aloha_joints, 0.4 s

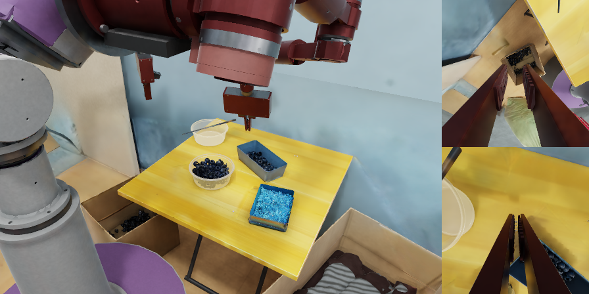R joints 25 89 -3 -52 64 63 42, 604 -63 90, 26 6 -96, 27 -96 1, 4. L joints -29 53 -2 -104 -74 86 -29, 451 287 190, 0 1 -100, -62 -78 0, 18. Camera -318 -553 654, 70 47 -53, 55 -83 0
[-0.498, 0.926, -0.039, -1.819, -1.300, 1.495, -0.507, 0.20, 0.435, 1.556, -0.051, -0.905, 1.118, 1.104, 0.738, 0.04]

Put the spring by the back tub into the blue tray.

[-0.498, 0.926, -0.039, -1.819, -1.300, 1.495, -0.507, 0.21, 0.484, 1.527, -0.044, -0.975, 1.139, 1.149, 0.768, 0.00]
